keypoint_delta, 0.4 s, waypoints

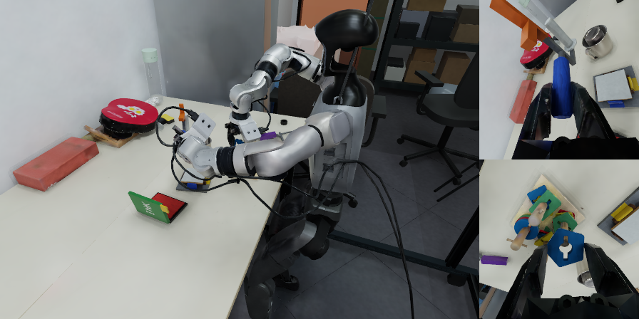R -2 507 824, -4 99 15, -88 4 -47, 42. L -160 431 718, -32 36 88, 70 71 -4, 20. Camera 627, 0 57 82, 100 0 0

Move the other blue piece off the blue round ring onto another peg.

R499503502487500495513499510 L500500500491491500509509499
